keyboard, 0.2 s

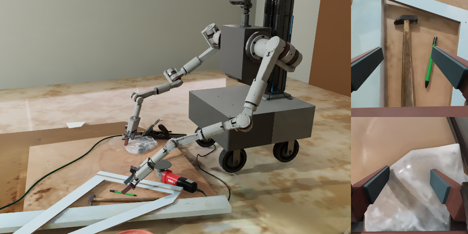R -313 917 1999, -28 96 5, 41 7 91, 61. L -250 863 1364, -72 70 -1, 0 1 100, 77. Camera 937, 0 34 94, 100 0 0

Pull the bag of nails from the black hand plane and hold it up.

R> d11 s4 l1
